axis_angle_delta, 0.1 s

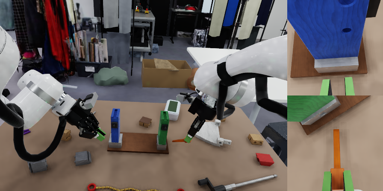R 497 -199 67, -6 33 -94, 85 -48 -22, 16. L 514 150 45, 0 -71 -71, -100 -1 1, 20. Camera -115 16 593, 87 -3 -49, -1 -100 6

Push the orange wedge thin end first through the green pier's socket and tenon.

right position: 0.4 -0.5 -0.5; rotation: 0.70 -0.15 0.70 9.9; gripper: 0.0
left position: 0.1 -0.4 -0.8; rotation: 0.23 -0.67 -0.70 0.6; gripper: 2.0
